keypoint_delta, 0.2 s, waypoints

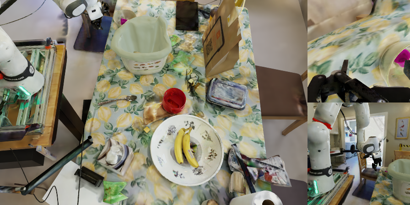R -274 966 1014, 14 95 28, 44 -31 84, 88. Camera 1072, 1 89 45, 100 -1 0

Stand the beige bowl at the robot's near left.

R502499501498501497501498505
